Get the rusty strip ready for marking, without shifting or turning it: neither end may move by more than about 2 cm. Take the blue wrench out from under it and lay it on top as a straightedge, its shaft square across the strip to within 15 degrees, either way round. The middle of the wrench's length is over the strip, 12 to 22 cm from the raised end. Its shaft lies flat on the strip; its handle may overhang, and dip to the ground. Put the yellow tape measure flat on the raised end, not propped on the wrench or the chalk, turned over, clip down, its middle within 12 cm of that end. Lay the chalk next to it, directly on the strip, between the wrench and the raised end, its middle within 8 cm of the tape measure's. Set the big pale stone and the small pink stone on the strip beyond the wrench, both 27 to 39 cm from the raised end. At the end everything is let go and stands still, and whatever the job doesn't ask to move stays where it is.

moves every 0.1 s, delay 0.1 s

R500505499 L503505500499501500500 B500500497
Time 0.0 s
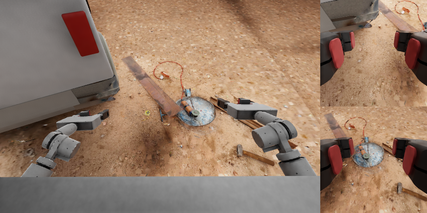C554 R609682396503563577600498497106e614631245 L399708393499568574600501500106e393632243 E500554

R500512498499501501500 L507506503499503501500
R500514498e515497501 L509508503499503501500
R500512498e522495502 L509507503500503501500
R502513497498500500500 L509507503500503500500
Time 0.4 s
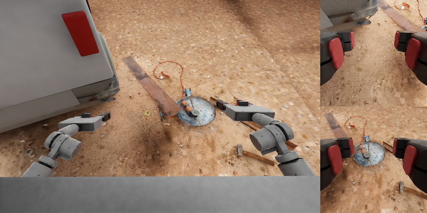C554 R608686395503564577600499496106e616630244 L401714392501570571600502497106e393632244 E500554

R502513498 L509507503499503500500
R501513498499501501500 L509507503499503501500
R500513498e509497501 L508507503
R500513498499501501500e511497502 L508507503499502501500
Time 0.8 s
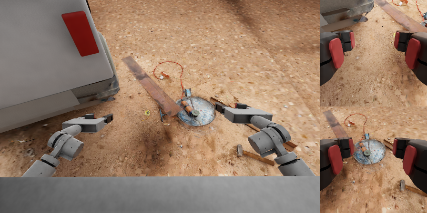C554 R607691394503565576600501496106e618630244 L404718392503572570600503493106e392632246 E500554

R502513498 L509507503499503501500
R501513498498501500500 L509507503499503501500
R500513498 L509507503499503500500
R501512498499501501500 L508508503500503500500
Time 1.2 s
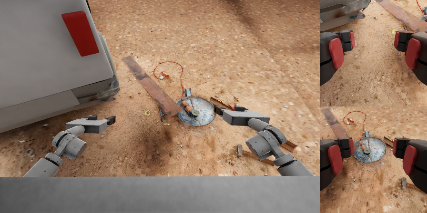C554 R607697393503567574600501494106e619630244 L407724391504574567599504489106e392632249 E500554

R501513498 L508508503500503501500
R500514498499501501500 L509507503499503501500
R501513498 L509507504499503501500
R501512498499501501500 L509507504499503500500
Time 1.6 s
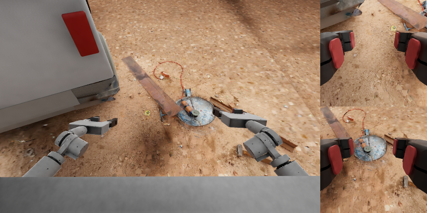C554 R606702392503567574600503494106e618630244 L409729391506576565599505485106e392631251 E500554

R501512498 L509507503499503500500
R501513498498501500500 L510507504500503501500
R501513498 L509507504500503501500
R501512498499501501500 L509507503499503500500
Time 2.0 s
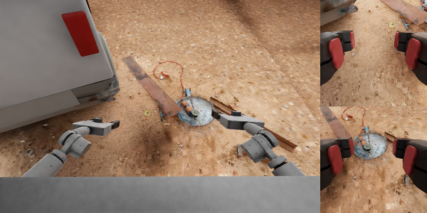C554 R606708391503569572600503492106e617630244 L413734391507577563598506481106e392630255 E500554

R501513498 L509507504499503500500
R501513498499501501500 L509508503499503501500
R501512498 L509507503499503501500
R501512498499501501500 L509507504500503501500
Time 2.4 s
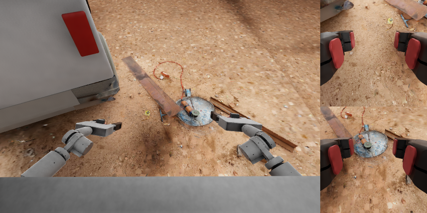C554 R606712390503570572600504491106e616630244 L415738390509579560597506478106e392630258 E500554

R501513498 L509507504500503500500
R501513498499501501500 L509508504499503500500
R501512499498501501500 L509507504499503501500
R501512498 L509506504499503501500
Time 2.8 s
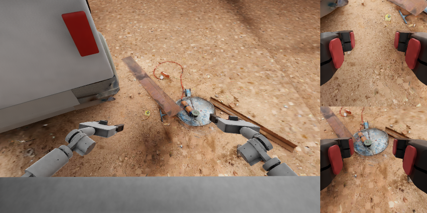C554 R605718389503571570599505490106e614631244 L418743390510581558596506474106e393629262 E500554

R501512498499501500500 L510507504499503500500
R501513498 L509508504500503500500
R502513498499501501500 L509507504500503501500
R501512499 L510507504499503501500
